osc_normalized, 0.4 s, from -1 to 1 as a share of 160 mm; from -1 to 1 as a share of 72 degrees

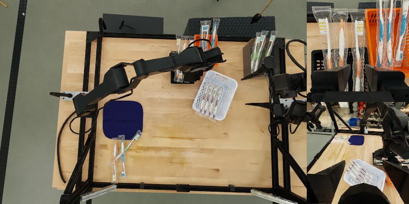R 56 -157 289, -13 84 -52, 99 15 -1, 79. L 239 -8 76, 43 -11 -90, -6 -99 10, 27. Camera -48 154 873, 10 0 -100, 3 -100 0

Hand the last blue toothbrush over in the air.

[0.000, 0.000, 0.000, 0.000, 0.000, 0.000, -0.99, -0.369, 0.206, 0.146, -0.037, 0.050, -0.001, 0.34]
